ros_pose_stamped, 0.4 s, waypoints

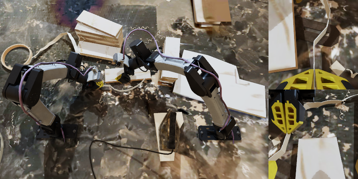R 307 111 72, -9 85 -52, 100 8 -3, 94. L 242 197 33, -6 -77 -63, -100 3 5, 1. Camera -179 6 962, 39 1 -92, 1 -100 -1
right_pose: {position: {x: 0.3069, y: 0.1109, z: 0.0725}, orientation: {x: -0.595, y: -0.637, z: -0.322, w: 0.369}}
right_gripper: {position: 0.0943}
left_pose: {position: {x: 0.2420, y: 0.1965, z: 0.0327}, orientation: {x: 0.637, y: -0.642, z: 0.280, w: 0.323}}
left_gripper: {position: 0.0010}

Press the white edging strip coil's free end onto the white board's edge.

right_pose: {position: {x: 0.3127, y: 0.1230, z: 0.0725}, orientation: {x: -0.594, y: -0.632, z: -0.334, w: 0.368}}
right_gripper: {position: 0.0944}
left_pose: {position: {x: 0.2451, y: 0.1991, z: 0.0307}, orientation: {x: 0.643, y: -0.643, z: 0.278, w: 0.309}}
left_gripper: {position: 0.0000}
